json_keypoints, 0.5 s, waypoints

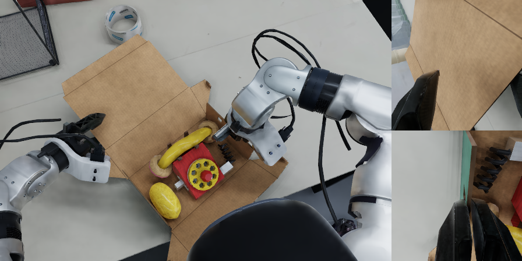R 276 -114 66, 8 2 -100, -36 93 -1, 2. L 377 137 85, 50 -67 -54, -32 44 -84, 54. Camera 94 45 674, 34 -13 -93, -36 -93 0
{"right": {"points": [266.1, -116.5, 185.3, 279.6, -124.2, 65.8, 271.7, -103.3, 65.6]}, "left": {"points": [316.9, 217.3, 150.3, 365.1, 152.8, 53.9, 389.1, 120.5, 115.9]}}

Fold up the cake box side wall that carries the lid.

{"right": {"points": [265.5, -116.9, 185.2, 278.5, -123.9, 65.7, 271.2, -105.3, 65.4]}, "left": {"points": [272.0, 200.4, 180.0, 318.7, 131.0, 86.3, 314.5, 87.2, 145.9]}}
